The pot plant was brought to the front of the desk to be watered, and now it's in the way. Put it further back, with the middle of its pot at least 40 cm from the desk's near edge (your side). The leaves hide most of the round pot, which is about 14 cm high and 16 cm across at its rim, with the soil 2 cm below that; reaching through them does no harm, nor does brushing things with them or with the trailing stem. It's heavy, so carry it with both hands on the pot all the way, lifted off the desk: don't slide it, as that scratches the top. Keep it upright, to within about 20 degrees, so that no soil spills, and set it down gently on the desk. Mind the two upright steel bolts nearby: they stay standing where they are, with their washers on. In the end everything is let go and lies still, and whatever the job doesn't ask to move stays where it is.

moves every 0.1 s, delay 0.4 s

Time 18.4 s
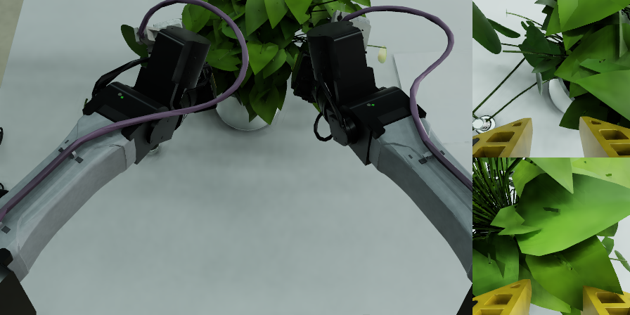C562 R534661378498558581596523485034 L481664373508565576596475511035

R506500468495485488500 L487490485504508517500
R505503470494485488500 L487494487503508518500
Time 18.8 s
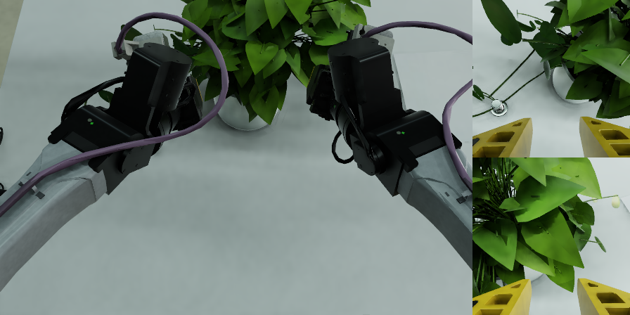C562 R538655367498556583596524486034 L477658363509562578596474510035

R502502475495485488500 L489493491503509518500
R502504476494485488500 L490494493503509518500
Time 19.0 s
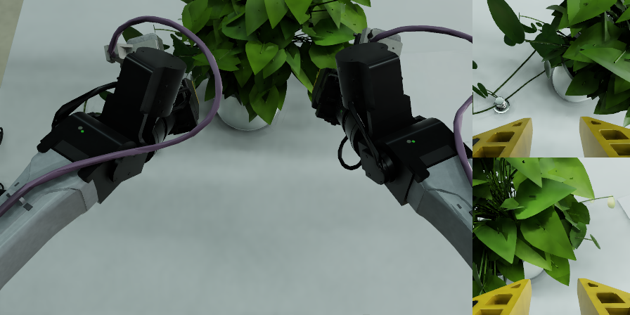C562 R540654364499557582596524485034 L476657360509562578596474510035

R502506477494485488500 L491496494503509518500
R501505477494485488500 L490497494502509518500
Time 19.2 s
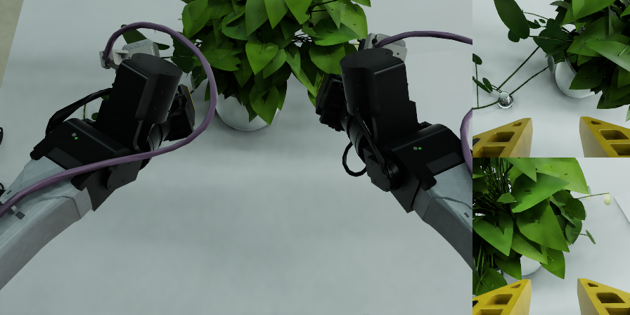C562 R540653363499557582596524485034 L475656358509562578596474510035

R501505477494485488500 L490497493502508518500
R500506479494485488500 L491497496503509518500
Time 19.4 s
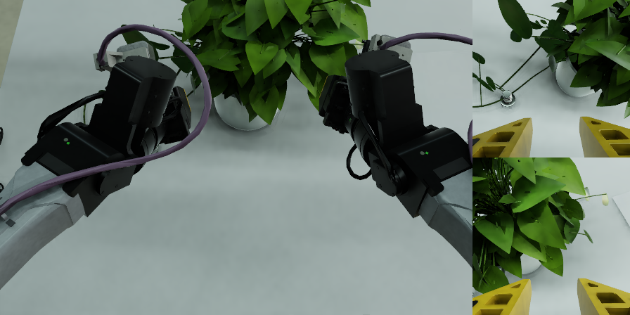C562 R541652361499556583596524485034 L474655357509562578596473510035

R499507482495485488500 L492498498503509518500
R498508484495485488500 L493499500503509518500
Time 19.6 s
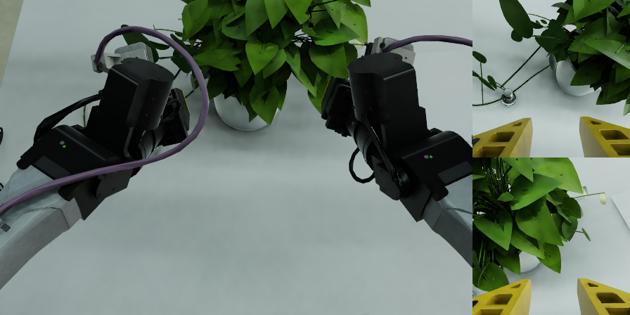C562 R542652360499557582596524485034 L474655356509562578596474510035

R498509485495485488500 L494499502503509518500
R497507485495485489500 L494499502503509518500
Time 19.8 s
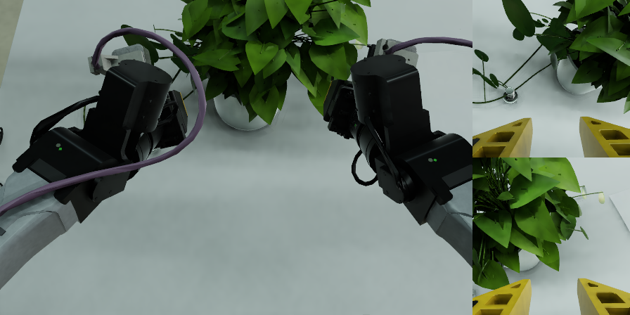C562 R542651359499557582596524485034 L473654354509562578596473510035

R497506485495485489500 L494499502503509518500
R496505487496485489500 L495499502503509517500
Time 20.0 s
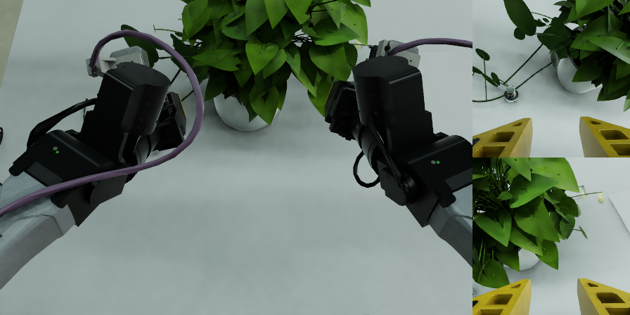C562 R542652359499557582596523485034 L473654354509562578596473510035

R496505491497486490500 L496499501502509516500
R496506495497488491500 L498498501502509514500
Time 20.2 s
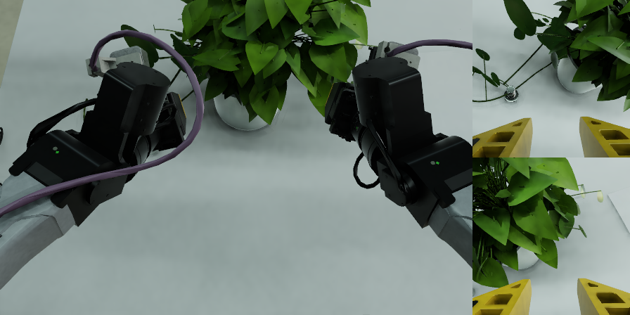C562 R543652358499558582596523485034 L473654354508562578596474510035

R497505498498491492500 L499497501502508512500
R498503500500493493500 L500498501501508510500
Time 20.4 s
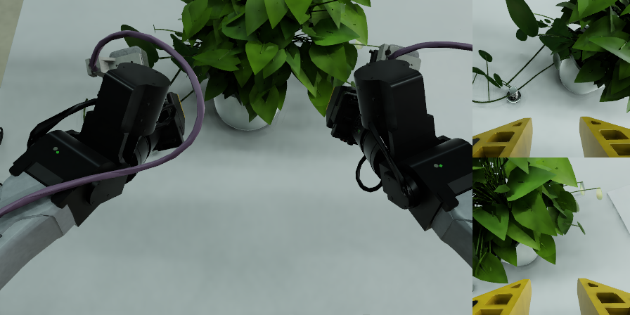C562 R542652356497559581597522487034 L472655354507562578597476510035

R499500501501495494500 L501498501501507508500
R500500502501497496500 L501498500501506507500
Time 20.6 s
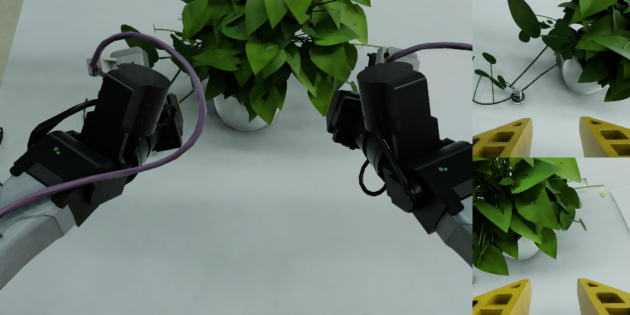C562 R541653355494561579598519492034 L471655354506562578598480508035

R501499502 L501498500501504505500
R500499502 L501498501501503503500
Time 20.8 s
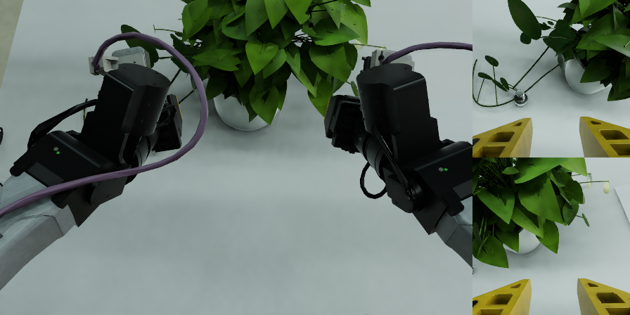C562 R541654354493562578598518495034 L471655354505562579598483507035

R500499502
R501499502
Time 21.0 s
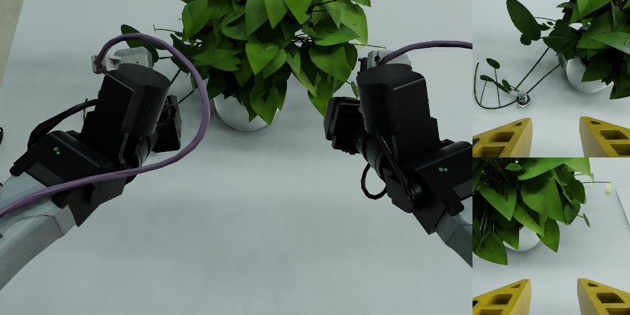C562 R541654354493562578599515498034 L471655354505562579599486504035

R501499502
hold
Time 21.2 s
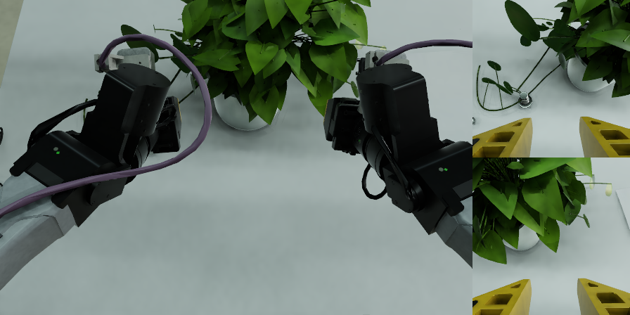C562 R541654354493562578599514499034 L471655354505561579599489502035

hold
hold
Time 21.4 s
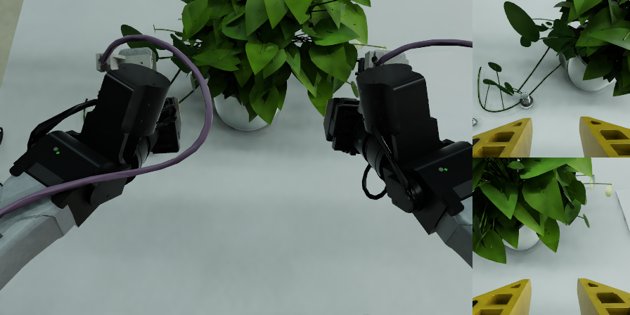C562 R541654354493562578599514499034 L471655354505561579599490501035

hold
hold
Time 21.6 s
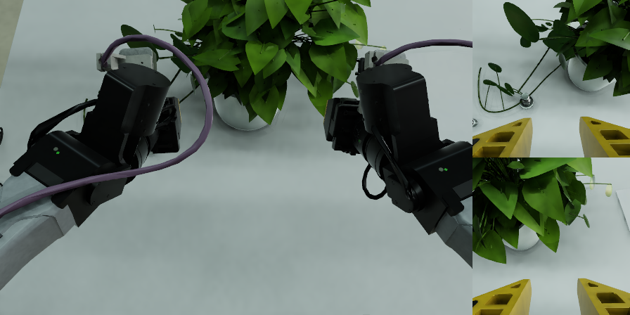C562 R541654354493562578599514499034 L471654355505561579599490501035

hold
hold
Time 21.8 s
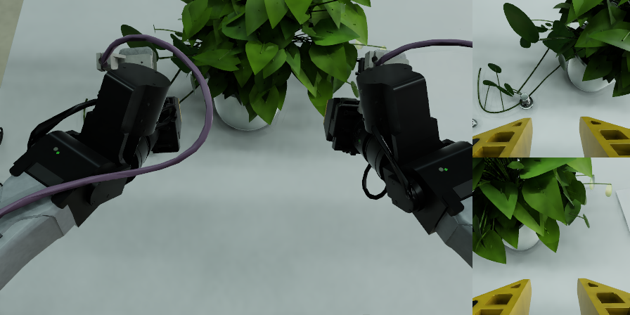C562 R541654354493562578599514499034 L471654355505561579599489501035

hold
hold
